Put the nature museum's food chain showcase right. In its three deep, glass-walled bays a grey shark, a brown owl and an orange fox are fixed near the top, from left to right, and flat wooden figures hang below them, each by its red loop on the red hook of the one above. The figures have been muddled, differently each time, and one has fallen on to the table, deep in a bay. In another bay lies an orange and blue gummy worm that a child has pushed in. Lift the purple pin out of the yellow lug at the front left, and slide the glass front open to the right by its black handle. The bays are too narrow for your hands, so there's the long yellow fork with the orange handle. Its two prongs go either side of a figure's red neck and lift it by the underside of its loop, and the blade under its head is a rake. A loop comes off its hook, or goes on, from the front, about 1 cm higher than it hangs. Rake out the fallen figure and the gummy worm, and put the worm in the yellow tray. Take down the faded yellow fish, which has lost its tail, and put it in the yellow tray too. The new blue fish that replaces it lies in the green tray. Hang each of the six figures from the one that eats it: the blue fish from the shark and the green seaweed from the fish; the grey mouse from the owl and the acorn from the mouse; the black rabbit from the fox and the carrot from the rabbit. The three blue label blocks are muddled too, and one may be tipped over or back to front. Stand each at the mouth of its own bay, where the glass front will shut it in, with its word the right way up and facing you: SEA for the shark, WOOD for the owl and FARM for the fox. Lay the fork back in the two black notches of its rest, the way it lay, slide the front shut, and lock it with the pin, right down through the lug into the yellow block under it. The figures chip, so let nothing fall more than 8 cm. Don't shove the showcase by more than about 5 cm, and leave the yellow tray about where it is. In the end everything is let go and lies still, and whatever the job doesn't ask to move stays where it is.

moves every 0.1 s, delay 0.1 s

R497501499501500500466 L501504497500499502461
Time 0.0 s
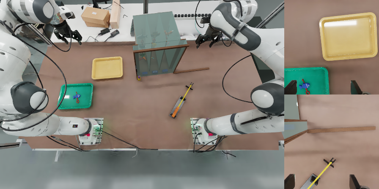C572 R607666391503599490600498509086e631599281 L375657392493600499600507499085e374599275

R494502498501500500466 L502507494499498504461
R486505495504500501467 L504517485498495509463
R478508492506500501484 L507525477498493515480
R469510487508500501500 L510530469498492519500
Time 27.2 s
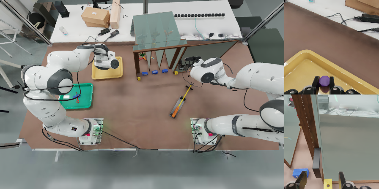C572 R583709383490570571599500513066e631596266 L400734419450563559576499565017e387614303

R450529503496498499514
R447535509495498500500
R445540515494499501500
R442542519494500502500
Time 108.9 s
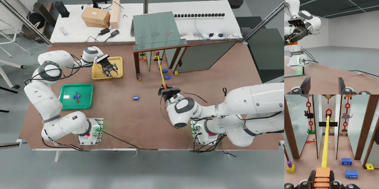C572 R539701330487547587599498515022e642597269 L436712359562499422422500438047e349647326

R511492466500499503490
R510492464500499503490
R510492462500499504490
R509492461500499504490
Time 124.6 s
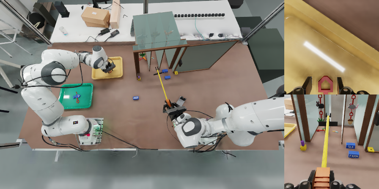C572 R546709304479546586597500524022e645597266 L406763401501600500422501438042e371623315

R537492511498510500490
R539491514498511500490
R538491514498510500490
R527493524498508501490 L500496499
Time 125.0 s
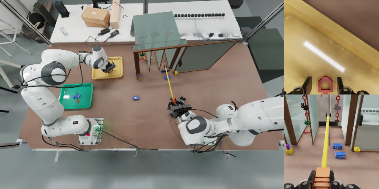C572 R556707308487545588599500515022e653598268 L406763401501600500422501438042e371623315

R515495534498505501490 L500493499
R505496543498504500490 L500483499
R497497549 L500474499
R494498536 L500474498
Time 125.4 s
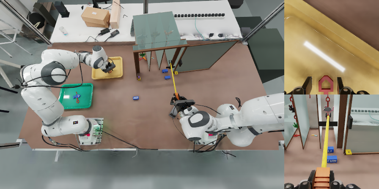C572 R562706317492546588600500509022e660600268 L406762402501600501422501438042e371623315

R491497535e492497494 L499465496
R487496533e488496494 L498461494
R486496534 L497460492
R487498533 L498462491497500499500
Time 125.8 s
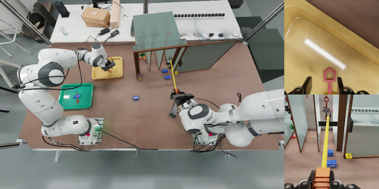C572 R562706328492547588600500509022e661600268 L406753403499600503422501438042e371619311

R487499530 L498467490497500499500
R487501526 L499473490497501498500
R487502523 L500478490497501497500
R488502520 L499482489496501497500
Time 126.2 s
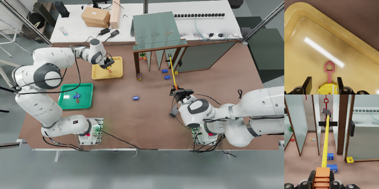C572 R561705333492547588600501509022e661600267 L406746404498600503422500437042e371616308

R488502519 L499484489496501497500
R488502519 L499484489496501498500
R488502519 L500484490497501498500
R488502519 L501483491497501497500
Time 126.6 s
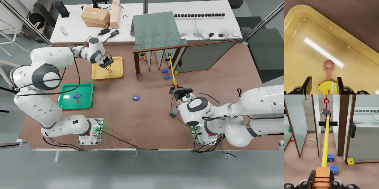C572 R561705336492547588600501509022e660600267 L405743403498600503422500437042e371614306

R489502517 L501486491497501497500
R489502514 L500489491497501497500
R490502512 L500491491497501497500
R490502511 L500493490497501497500
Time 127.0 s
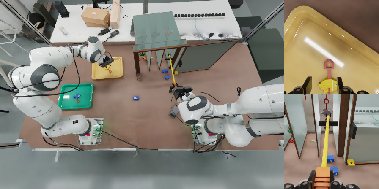C572 R560705337492547588600501509022e659600267 L406741403498600503422500437042e372614305

R490502511 L500493490497501497500
R490501511 L500493490497501497500
R492502510 L499493491497501498500
R494503507 L499495493
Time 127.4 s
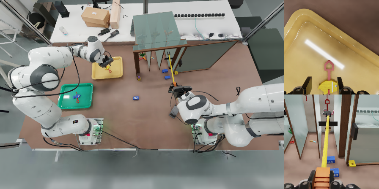C572 R559704339492547588600501509022e657599267 L406740402500600501422500437042e371613304

R497504504 L500497495
R499503501 L501500498
L501501499
R501500498
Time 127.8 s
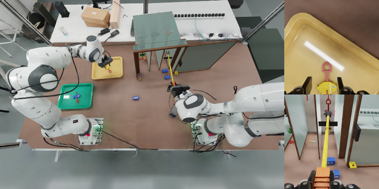C572 R557706340493547588600498509022e653598267 L406739401500600500422500438042e371612303

R502499498
R501499498
R502499498
R502499498
